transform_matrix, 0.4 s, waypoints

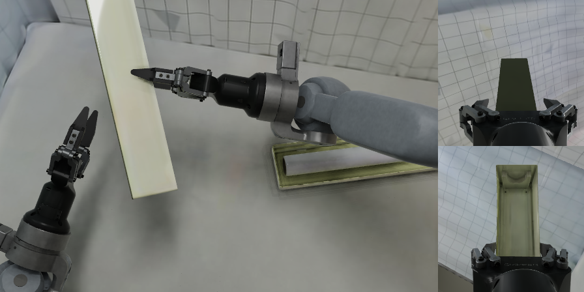R 463 160 279, -7 99 15, 38 17 -91, 77. L 401 219 266, 92 -19 35, -38 -17 91, 101. Camera 67 -35 990, 39 7 -92, 18 -98 0
right matrix: 0.921 0.384 -0.069 0.463 0.004 0.168 0.986 0.160 0.390 -0.908 0.153 0.279; gripper: 0.077
left matrix: 0.117 -0.380 0.918 0.401 0.966 -0.171 -0.194 0.219 0.230 0.909 0.347 0.266; gripper: 0.101

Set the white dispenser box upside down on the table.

right matrix: 0.921 0.383 -0.069 0.463 0.002 0.172 0.985 0.160 0.389 -0.908 0.157 0.281; gripper: 0.036
left matrix: 0.125 -0.382 0.916 0.451 0.963 -0.176 -0.205 0.187 0.239 0.907 0.346 0.285; gripper: 0.102
